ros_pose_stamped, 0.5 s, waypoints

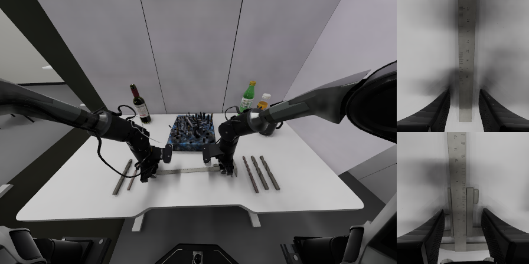R 270 -115 14, -1 -1 -100, 100 6 -1, 46. L 246 174 16, 0 1 -100, -100 -7 0, 35. Camera 17 -11 456, 73 0 -68, 0 -100 0
right_pose: {position: {x: 0.2703, y: -0.1152, z: 0.0144}, orientation: {x: -0.686, y: -0.728, z: 0.006, w: 0.001}}
right_gripper: {position: 0.0458}
left_pose: {position: {x: 0.2461, y: 0.1744, z: 0.0158}, orientation: {x: -0.732, y: 0.681, z: 0.002, w: 0.003}}
left_gripper: {position: 0.0353}

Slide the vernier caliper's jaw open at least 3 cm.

right_pose: {position: {x: 0.2691, y: -0.1164, z: 0.0100}, orientation: {x: -0.689, y: -0.725, z: 0.012, w: 0.000}}
right_gripper: {position: 0.0460}
left_pose: {position: {x: 0.2448, y: 0.1752, z: 0.0130}, orientation: {x: -0.732, y: 0.681, z: 0.006, w: 0.002}}
left_gripper: {position: 0.0359}
